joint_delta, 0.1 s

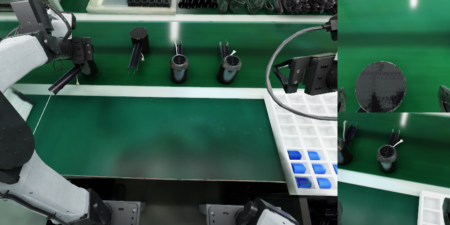R joints -26 67 68 -46 -30 -26, 322 -269 282, 77 17 -61, 21 -98 0, 98. L joints 18 107 79 -13 7 13, 504 341 156, 74 11 -67, 7 -99 -8, 90. Camera 55 5 571, 45 3 -89, 3 -100 -1

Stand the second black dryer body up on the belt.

R500500500500500500501 L420476458532295325499
